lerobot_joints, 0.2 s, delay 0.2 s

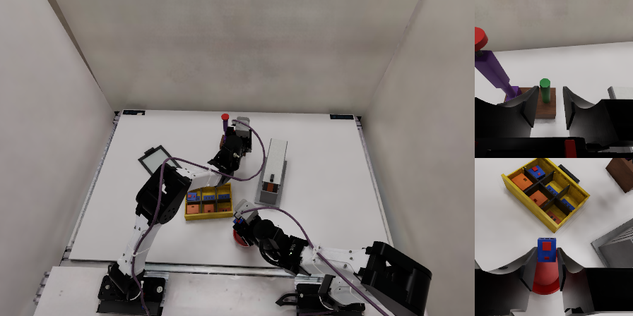R joints 62 73 21 28 14 -1, 200 -25 99, 64 66 -40, 75 -65 14, 26. L joints -37 133 88 37 -29 -6, 550 -17 129, 98 -15 -12, -14 -99 3, 38. Camera -127 -36 968, 56 3 -83, 4 -100 -1
{"right_j1.pos": 61.7, "right_j2.pos": 72.8, "right_j3.pos": 20.8, "right_j4.pos": 27.5, "right_j5.pos": 14.2, "right_j6.pos": -1.2, "right_grip.pos": 31, "left_j1.pos": -37.2, "left_j2.pos": 133.2, "left_j3.pos": 88.0, "left_j4.pos": 37.1, "left_j5.pos": -28.7, "left_j6.pos": -5.5, "left_grip.pos": 44}

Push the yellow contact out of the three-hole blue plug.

{"right_j1.pos": 61.7, "right_j2.pos": 72.8, "right_j3.pos": 20.8, "right_j4.pos": 27.5, "right_j5.pos": 14.2, "right_j6.pos": -1.2, "right_grip.pos": 0, "left_j1.pos": -36.3, "left_j2.pos": 138.8, "left_j3.pos": 92.4, "left_j4.pos": 34.6, "left_j5.pos": -27.8, "left_j6.pos": -5.3, "left_grip.pos": 45}
